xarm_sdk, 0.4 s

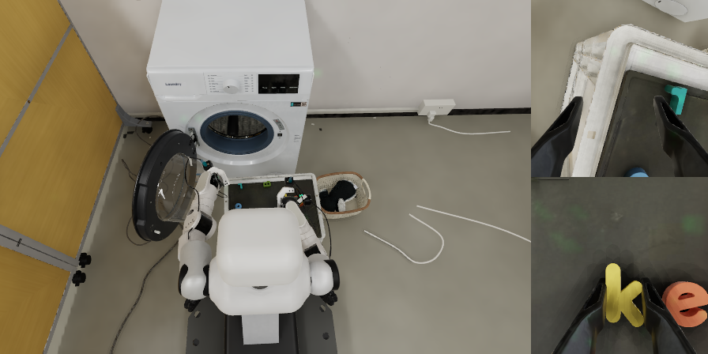R 359 -125 479, 59 4 -81, 6 -100 0, 19. L 410 140 522, 44 -15 -89, 31 -90 30, 40. Camera -132 -11 1608, 46 -2 -89, -3 -100 1
right.set_servo_cartesian([359.5, -125.3, 479.1, -179.7, -35.9, 3.0])
right.set_gripper_position(401)
left.set_servo_cartesian([410.1, 140.5, 521.9, 161.1, -20.6, 26.0])
left.set_gripper_position(828)

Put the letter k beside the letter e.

right.set_servo_cartesian([359.6, -125.3, 475.2, -179.6, -35.9, 3.1])
right.set_gripper_position(265)
left.set_servo_cartesian([410.2, 140.3, 522.0, 161.0, -20.5, 26.0])
